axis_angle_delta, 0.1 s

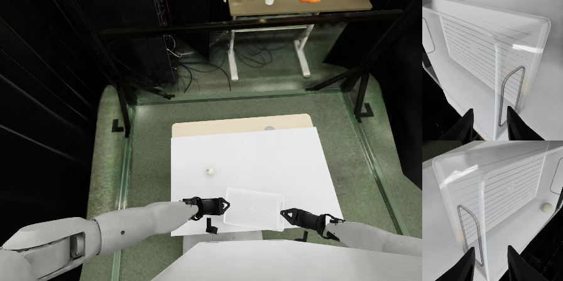R 219 -254 87, 33 63 -70, 12 71 70, 32. L 259 3 89, 11 -71 -70, 10 71 -70, 32. Base. Camera 159 56 1043, 40 0 -92, -3 -100 -1

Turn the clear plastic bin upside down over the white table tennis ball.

right position: 0.2 0.0 -0.4; rotation: -0.98 -0.15 -0.15 0.4; gripper: 3.3
left position: 0.1 -0.2 -0.5; rotation: 0.88 -0.17 0.44 0.2; gripper: 3.3
base: 0.0 0.0 0.0
